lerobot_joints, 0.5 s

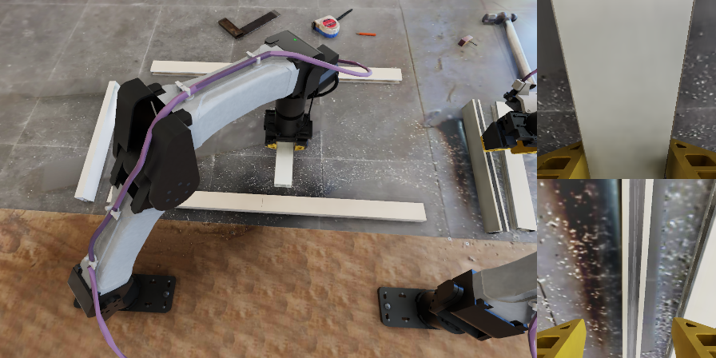R joints -29 115 90 -64 0 -26, 335 -496 83, 2 -1 -100, -5 -100 1, 52. L joints -43 142 129 -78 0 -42, 342 -14 55, -3 2 -100, -3 -100 -2, 40. Camera 51 1 566, 37 4 -93, 5 -100 -3
{"right_j1.pos": -28.8, "right_j2.pos": 114.5, "right_j3.pos": 89.6, "right_j4.pos": -63.6, "right_j5.pos": 0.1, "right_j6.pos": -25.9, "right_grip.pos": 55, "left_j1.pos": -43.2, "left_j2.pos": 142.2, "left_j3.pos": 128.5, "left_j4.pos": -78.4, "left_j5.pos": 0.4, "left_j6.pos": -41.6, "left_grip.pos": 43}

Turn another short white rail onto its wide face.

{"right_j1.pos": -29.6, "right_j2.pos": 116.6, "right_j3.pos": 89.6, "right_j4.pos": -63.3, "right_j5.pos": -0.4, "right_j6.pos": -25.2, "right_grip.pos": 54, "left_j1.pos": -43.6, "left_j2.pos": 142.5, "left_j3.pos": 127.2, "left_j4.pos": -75.4, "left_j5.pos": -0.3, "left_j6.pos": -42.5, "left_grip.pos": 21}
